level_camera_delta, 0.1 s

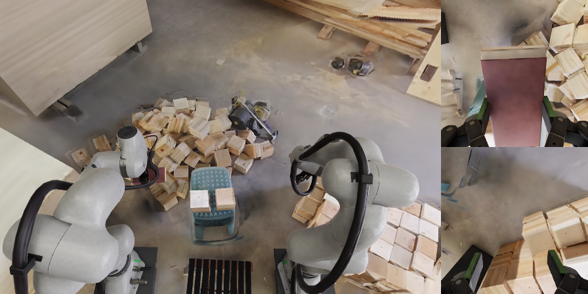R 428 1195 565, -13 99 -11, 81 17 56, 90. L -310 1080 538, 0 100 0, -11 0 99, 71. Camera 1244, 2 84 54, 100 -2 0

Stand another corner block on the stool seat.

R551511515498490503501 L500500500500500500460
